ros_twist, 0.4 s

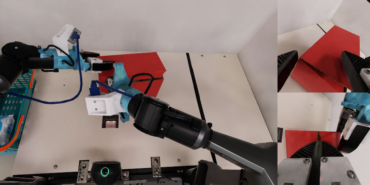R 273 27 254, 66 38 -65, 66 12 74, 0. L 373 53 251, 33 -85 -41, -70 -52 49, 90. Camera 2 -1 711, 47 -12 -88, -5 -99 10

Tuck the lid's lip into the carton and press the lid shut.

right_twist: {linear: {x: 0.000, y: -0.001, z: -0.004}, angular: {x: 0.00, y: 0.00, z: 0.00}}
right_gripper: {position: 0.000}
left_twist: {linear: {x: 0.000, y: 0.000, z: 0.000}, angular: {x: 0.01, y: -0.03, z: 0.04}}
left_gripper: {position: 0.090}
